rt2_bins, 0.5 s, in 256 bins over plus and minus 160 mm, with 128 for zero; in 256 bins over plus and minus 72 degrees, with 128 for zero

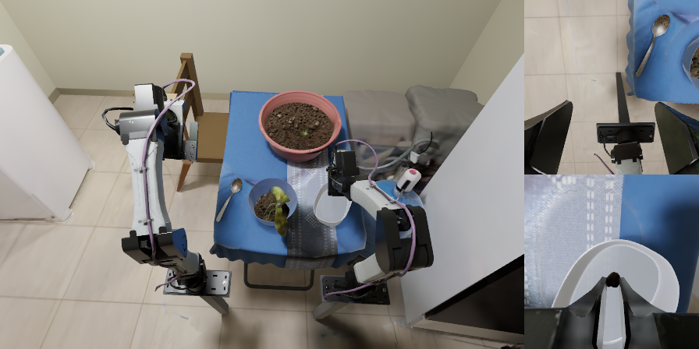R 335 -201 56, 56 2 -83, 5 -100 0, 13. L 279 291 317, 48 -2 -88, -3 -100 1, 87. Camera -176 32 988, 52 3 -86, 4 -100 0

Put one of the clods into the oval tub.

0 121 128 119 127 133 128 255 128 128 128 128 128 128 0
